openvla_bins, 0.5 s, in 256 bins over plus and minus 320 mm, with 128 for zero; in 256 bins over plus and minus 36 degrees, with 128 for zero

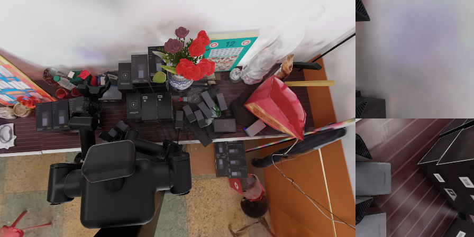R -458 116 1163, -46 -23 86, 61 -78 12, 56. L -490 -280 1015, 6 -91 41, 100 6 0, 103. Camera 1216, 0 -15 -99

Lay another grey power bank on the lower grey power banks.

161 124 109 127 129 143 179 128 128 128 128 128 128 255
